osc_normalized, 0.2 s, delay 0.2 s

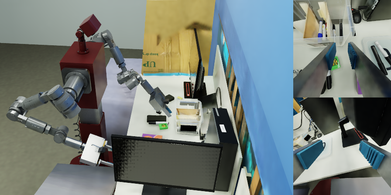R 227 -385 163, 93 0 -36, -12 -94 -32, 74. L 483 42 146, 61 -6 -79, -5 -100 4, 25. Camera 503 -1498 1314, -9 82 -56, 99 10 0

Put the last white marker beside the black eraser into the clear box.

[0.000, 0.000, 0.000, 0.000, 0.000, 0.000, -1.00, -0.023, 0.304, -0.388, -0.066, 0.244, 0.172, 0.35]
